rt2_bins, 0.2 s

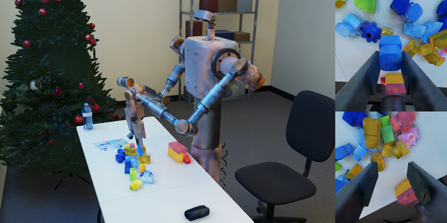R 397 -78 164, -11 11 -99, -71 -71 0, 39. L 434 88 159, -19 -5 -98, 16 -99 2, 25. Camera 863 1675 945, -32 -88 -34, -94 35 0

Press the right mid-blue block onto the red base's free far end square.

0 143 146 119 130 130 72 130 89 136 131 129 129 127 202
